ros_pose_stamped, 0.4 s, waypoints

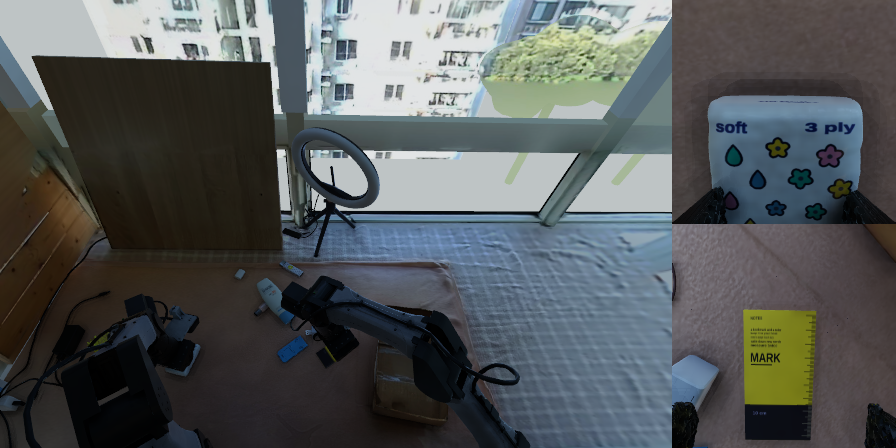R 276 29 73, 14 -22 -97, -84 -55 1, 77. L 251 434 24, 16 -4 -99, -23 -97 1, 47. Camera -89 73 902, 68 -4 -73, -3 -100 3
right_pose: {position: {x: 0.2759, y: 0.0294, z: 0.0727}, orientation: {x: 0.872, y: -0.471, z: 0.114, w: 0.066}}
right_gripper: {position: 0.0769}
left_pose: {position: {x: 0.2506, y: 0.4340, z: 0.0235}, orientation: {x: 0.990, y: -0.117, z: 0.083, w: 0.013}}
left_gripper: {position: 0.0468}

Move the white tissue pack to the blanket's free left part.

right_pose: {position: {x: 0.2845, y: 0.0194, z: 0.0611}, orientation: {x: 0.873, y: -0.471, z: 0.107, w: 0.060}}
right_gripper: {position: 0.0936}
left_pose: {position: {x: 0.2508, y: 0.4339, z: 0.0236}, orientation: {x: 0.990, y: -0.117, z: 0.083, w: 0.013}}
left_gripper: {position: 0.0773}
